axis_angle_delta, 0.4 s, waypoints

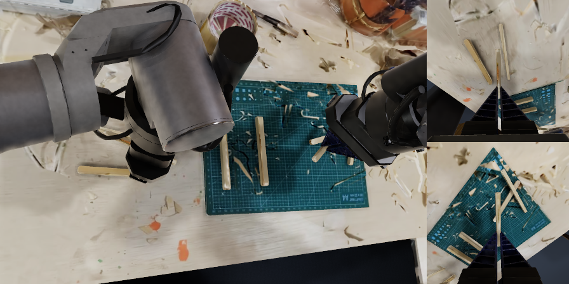R 294 -213 56, 8 -6 -99, -67 -74 -1, 8. L 273 69 47, -4 -11 -99, 93 -36 0, 7. Camera 142 212 703, 21 -32 -92, -3 -94 33

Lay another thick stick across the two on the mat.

right position: 2.2 11.0 0.2; rotation: 0.11 0.07 -0.99 25.6; gripper: 0.0
left position: 0.0 0.0 0.0; rotation: 0.66 -0.34 0.67 0.1; gripper: 0.0
